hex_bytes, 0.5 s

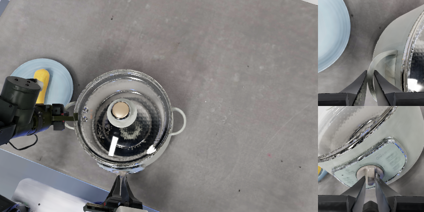R -95 712 1, -8 44 90, 82 54 -19, 12. L -239 690 160, 27 91 33, 96 -26 -7, 9. Camera 806, 0 97 26, 100 0 0

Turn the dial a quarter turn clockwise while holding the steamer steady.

8078177FC99C7B5C41E4E800800800800800800FFF
